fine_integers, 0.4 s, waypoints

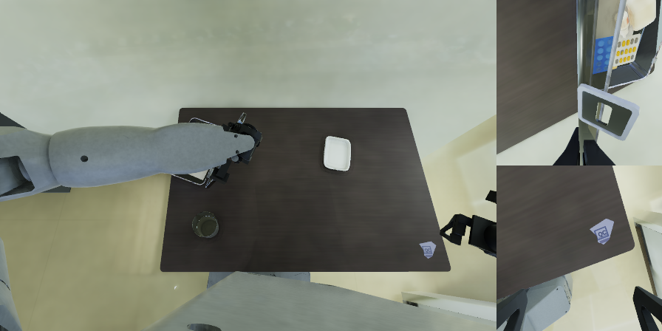R 279 -448 205, 9 -2 -100, -25 -97 0, 89. L 460 155 191, 39 22 -90, 22 92 32, 2. Base. Head 8 69. Camera 153 67 826, 37 5 -93, 13 -99 0
27865,-44828,20525,31018,-3996,1386,8883,46008,15464,19125,3978,27212,3970,231,0,0,0,1360,11968

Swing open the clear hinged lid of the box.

27865,-44830,20518,31009,-3988,1400,8882,46211,15487,19372,3832,27224,3855,0,0,0,1,1360,11967
